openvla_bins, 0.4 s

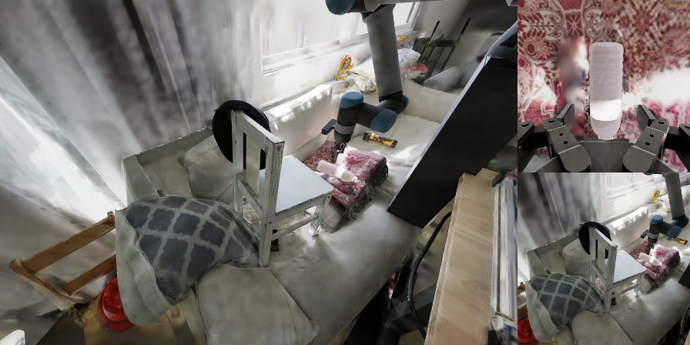R 378 -78 909, 13 67 73, 66 -61 44, 73. Camera 822, -6 -73 -68

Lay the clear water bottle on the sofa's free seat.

134 160 163 128 128 128 219
